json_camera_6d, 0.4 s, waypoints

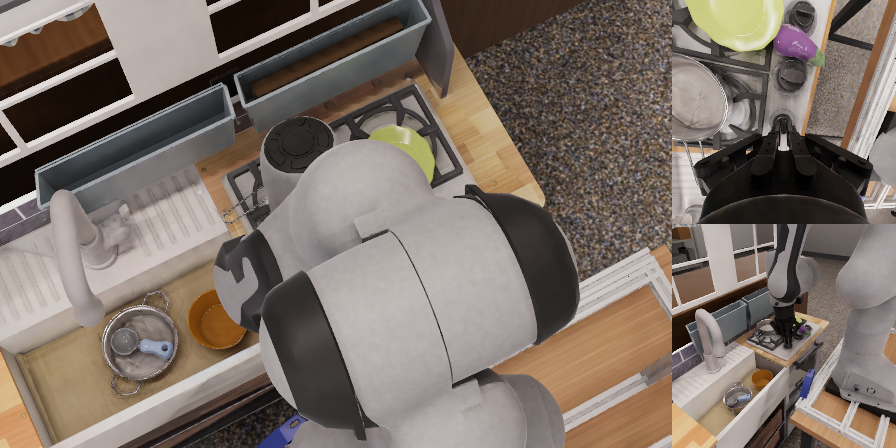R -16 48 1445, 6 39 92, 59 73 -35, 9. Camera 1433, 0 -29 -96
{"arm": {"position": [-0.016, 0.048, 1.445], "rotation": [0.803, -0.567, 0.183, 0.593, 0.727, -0.345], "gripper": 0.009}}

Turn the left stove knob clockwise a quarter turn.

{"arm": {"position": [-0.012, 0.047, 1.445], "rotation": [0.819, -0.544, 0.182, 0.571, 0.741, -0.355], "gripper": 0.022}}
